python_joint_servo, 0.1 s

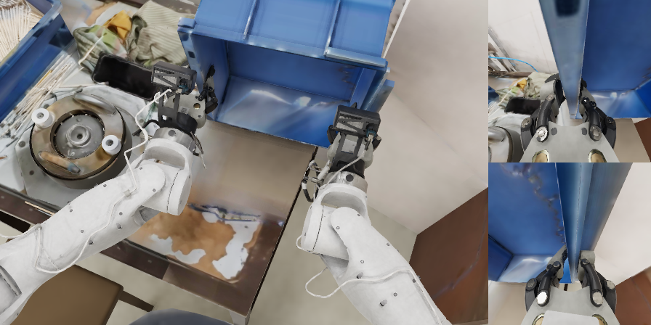R joints -27 -69 9 -77 -21 48 -12, 645 -39 221, 99 14 -5, 14 -99 0, 12. L joints -119 58 129 -94 52 41 -4, 606 259 226, 99 12 -5, 12 -99 -2, 21. Camera 180 -4 996, 34 14 -93, 38 -92 0
right.servo_j([-0.473, -1.206, 0.161, -1.348, -0.358, 0.831, -0.218])
right.gripper.move(0.012)
left.servo_j([-2.074, 1.005, 2.247, -1.641, 0.916, 0.721, -0.064])
left.gripper.move(0.021)

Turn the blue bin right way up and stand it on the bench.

right.servo_j([-0.377, -1.189, 0.154, -1.424, -0.357, 0.888, 0.032])
right.gripper.move(0.000)
left.servo_j([-2.121, 0.954, 2.220, -1.745, 0.938, 0.744, -0.344])
left.gripper.move(0.000)
